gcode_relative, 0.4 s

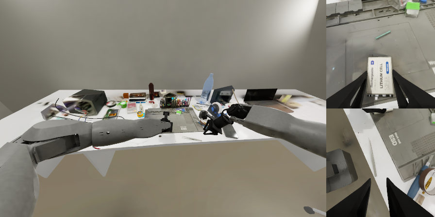R 570 -208 84, 18 47 -87, 93 -36 0, 33. L 670 42 15, 66 -5 -75, -12 -99 -3, 54. Base. Camera 152 61 557, 81 0 -58, 0 -100 1

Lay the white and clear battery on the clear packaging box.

T1 G91 G1 X0.0 Y0.0 Z0.0 A0.0 B0.0 C0.0 S33.5
T2 G91 G1 X-9.2 Y3.0 Z9.8 A0.6 B2.3 C-0.1 S48.3
